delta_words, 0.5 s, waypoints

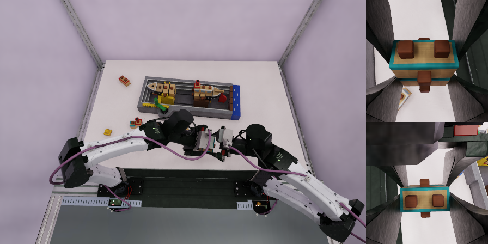R 90 715 291, -92 29 26, 19 -24 95, 63. L 71 749 304, 83 56 -2, -19 24 -95, 63. Camera 935, -1 88 48, 100 2 0

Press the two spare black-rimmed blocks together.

R left 1 down 12 tipnear 2 tipright 2 close 41 L right 3 up 7 tipright 1 close 41
